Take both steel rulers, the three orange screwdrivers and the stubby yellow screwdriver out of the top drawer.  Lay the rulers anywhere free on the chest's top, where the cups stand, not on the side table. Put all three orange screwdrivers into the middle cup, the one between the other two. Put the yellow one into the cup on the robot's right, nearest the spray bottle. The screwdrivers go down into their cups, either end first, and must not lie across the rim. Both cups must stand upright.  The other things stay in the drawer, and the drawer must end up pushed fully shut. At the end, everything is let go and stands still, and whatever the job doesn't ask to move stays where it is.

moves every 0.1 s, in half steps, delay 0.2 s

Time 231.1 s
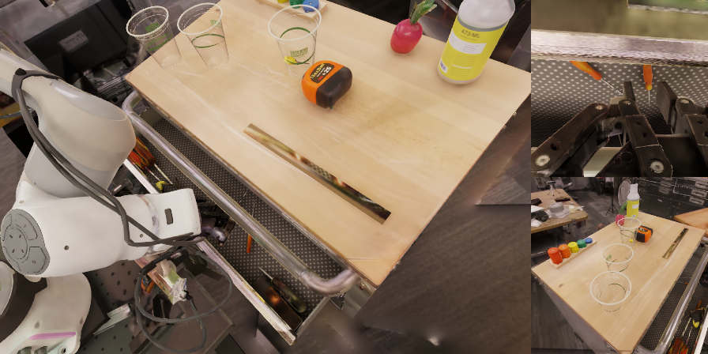C559 R453639310535586538425501566027e338530336

R495514510
R495512510
R494508506
R496506502
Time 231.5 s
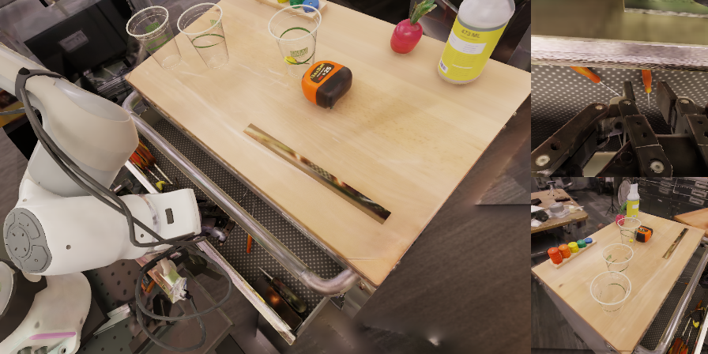C559 R453640311535586538425501566027e339527336

hold
hold
hold
hold
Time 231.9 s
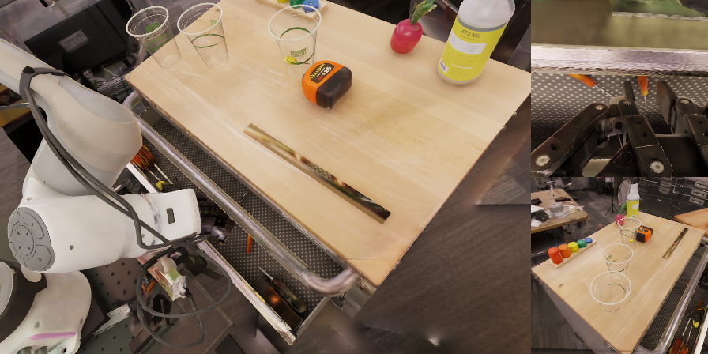C559 R452641311534586538426500567027e342524337

hold
R504502500
R504506500
R506510502
R508514501e525496510
R510516501496500500500e531494512
R512516501
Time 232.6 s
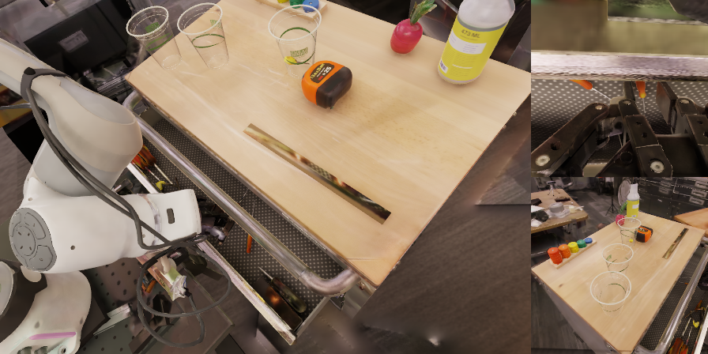C559 R452642312534586538425500567027e343524337

R508512501498500502473
R504508502500500502473
R500504500500500502476
R498502500500500502486
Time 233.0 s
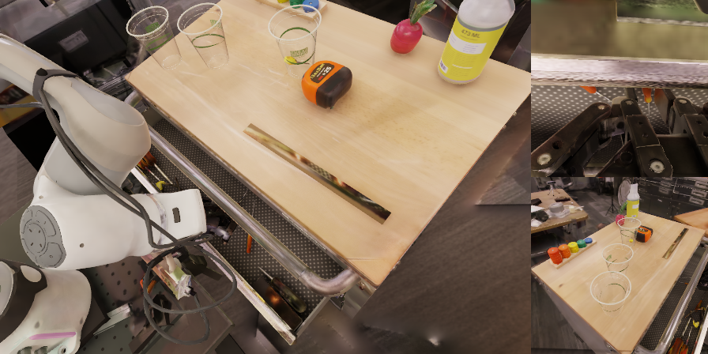C559 R454644312535586537426501567014e345524338

R496502500500500502492
R498502502500500502492
R498502500500500502492
R498500500
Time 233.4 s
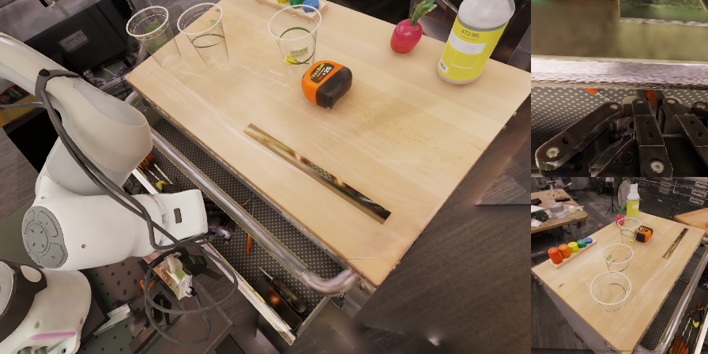C559 R454644312534586537426501567008e346524338

hold
hold
hold
hold
hold
